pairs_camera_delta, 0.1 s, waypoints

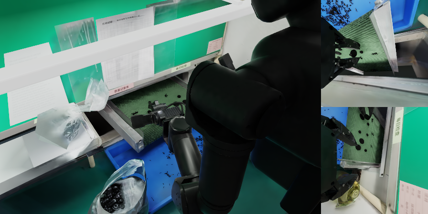R 211 -91 1187, -57 8 82, 71 -46 53, 103. L -38 19 1107, -27 -6 96, -19 -97 -12, 31. Camera 942, 0 -76 -64

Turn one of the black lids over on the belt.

L: position x=+21 y=-9 z=+13 rotation rx=+0.7 ry=+10.9 rz=-37.6 grip=-13
